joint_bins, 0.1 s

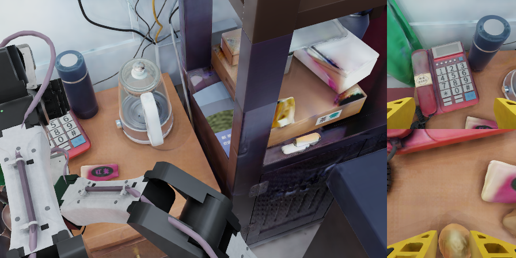R joints 49 122 85 -28 25 43, 371 173 44, 57 1 -82, 1 -100 0, 27. L joints 3 97 91 -37 4 3, 478 164 258, 73 -2 -68, -3 -100 0, 69. Camera -98 55 916, 52 -19 -83, -34 -94 0

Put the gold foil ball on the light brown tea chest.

128 128 128 128 128 128 68 128 128 128 128 128 128 189
